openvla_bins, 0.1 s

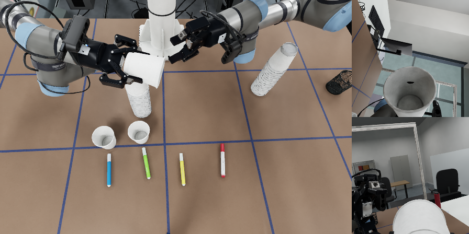R -83 -131 511, 97 25 4, -23 94 -24, 72. L -15 -177 522, -85 49 -20, 9 -23 -97, 87. Camera 825, 5 -41 -91

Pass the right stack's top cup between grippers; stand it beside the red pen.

128 128 128 128 128 128 208 128 128 128 128 128 128 254
